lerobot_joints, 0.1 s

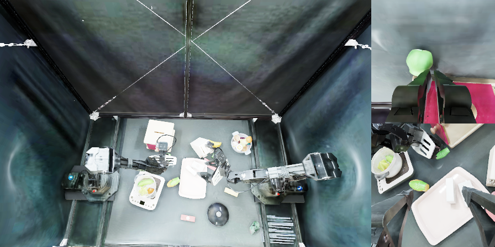R joints 3 -21 50 -76 23 116, 51 -88 185, 33 78 -54, 74 -56 -37, 69. L joints 7 17 30 52 48 -121, 168 124 15, 60 -2 -80, 2 100 -1, 2. Camera -203 10 1244, 43 -1 -90, 1 -100 1
{"right_j1.pos": 3.5, "right_j2.pos": -20.9, "right_j3.pos": 49.6, "right_j4.pos": -75.7, "right_j5.pos": 23.3, "right_j6.pos": 116.2, "right_grip.pos": 99, "left_j1.pos": 7.2, "left_j2.pos": 16.9, "left_j3.pos": 30.4, "left_j4.pos": 52.2, "left_j5.pos": 48.2, "left_j6.pos": -120.6, "left_grip.pos": 3}

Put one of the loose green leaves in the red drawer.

{"right_j1.pos": 3.5, "right_j2.pos": -20.9, "right_j3.pos": 49.6, "right_j4.pos": -75.7, "right_j5.pos": 23.3, "right_j6.pos": 116.2, "right_grip.pos": 99, "left_j1.pos": 4.2, "left_j2.pos": 18.5, "left_j3.pos": 27.7, "left_j4.pos": 50.1, "left_j5.pos": 49.7, "left_j6.pos": -119.5, "left_grip.pos": 4}
